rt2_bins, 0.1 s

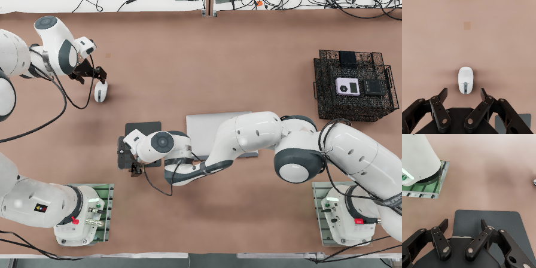R 180 344 17, 2 53 -85, 100 5 6, 88. L 521 521 86, -1 0 -100, -1 -100 0, 88. Camera -48 35 1022, 32 1 -95, -1 -100 -1

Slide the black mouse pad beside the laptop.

0 128 128 127 128 128 128 0 128 128 128 128 128 128 0
